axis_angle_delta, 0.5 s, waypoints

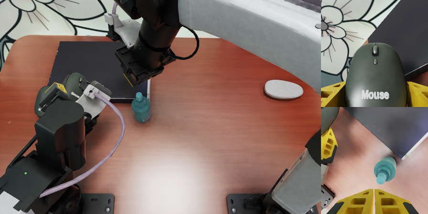R 251 74 177, 4 33 -94, 63 -74 -23, 0. L 239 231 121, 91 25 -34, -12 -62 -78, 57. Camera -29 18 581, 46 1 -89, 0 -100 -1

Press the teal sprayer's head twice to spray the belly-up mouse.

right position: -0.8 0.0 -1.3; rotation: -0.73 -0.31 0.61 17.1
left position: -0.1 -0.6 0.2; rotation: 0.91 0.25 -0.32 51.0; gripper: 5.2
